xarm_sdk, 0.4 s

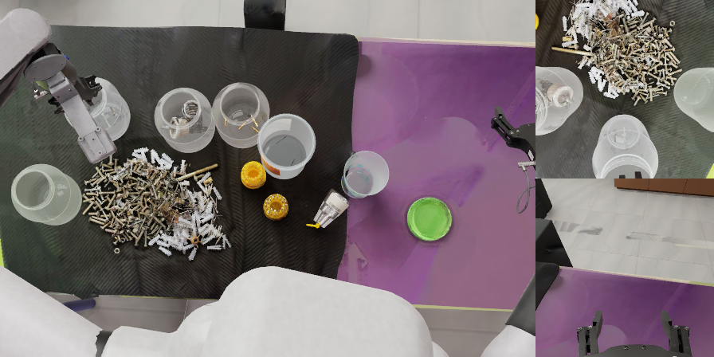R 474 -316 217, 80 23 -56, 27 -96 0, 70. L 365 429 177, 0 0 -100, -67 74 0, 11. Camera 108 55 1270, 17 3 -99, 18 -98 0
right.set_servo_cartesian([474.3, -316.2, 216.6, -179.7, -56.1, 15.5])
right.set_gripper_position(850)
left.set_servo_cartesian([365.2, 428.9, 177.3, 180.0, 0.1, -138.0])
left.set_gripper_position(129)

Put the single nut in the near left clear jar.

left.set_servo_cartesian([326.8, 417.8, 204.5, 180.0, 0.3, -140.5])
left.set_gripper_position(194)
